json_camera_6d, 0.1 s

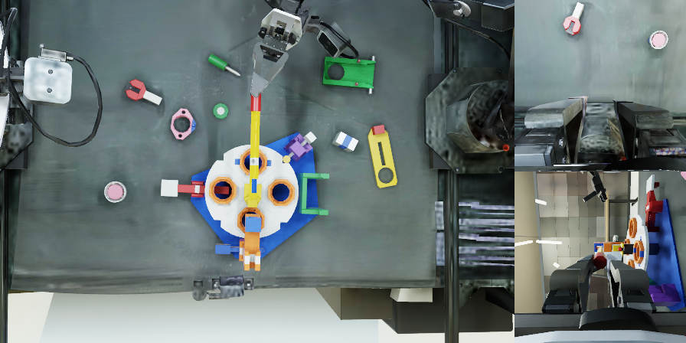R 0 -129 704, -30 95 -3, -5 2 100, 16. L -321 -97 597, 3 3 100, 0 100 -3, 26. Camera 852, 6 -3 -100
{"right": {"position": [0.000, -0.129, 0.704], "rotation": [-0.952, -0.304, -0.040, -0.048, 0.018, 0.999], "gripper": 0.016}, "left": {"position": [-0.321, -0.097, 0.597], "rotation": [1.000, -0.001, -0.027, 0.000, 1.000, -0.029], "gripper": 0.026}}

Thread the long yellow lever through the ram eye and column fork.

{"right": {"position": [0.002, -0.127, 0.706], "rotation": [-0.955, -0.296, -0.024, -0.035, 0.030, 0.999], "gripper": 0.000}, "left": {"position": [-0.321, -0.097, 0.597], "rotation": [1.000, 0.000, -0.026, -0.001, 1.000, -0.029], "gripper": 0.026}}
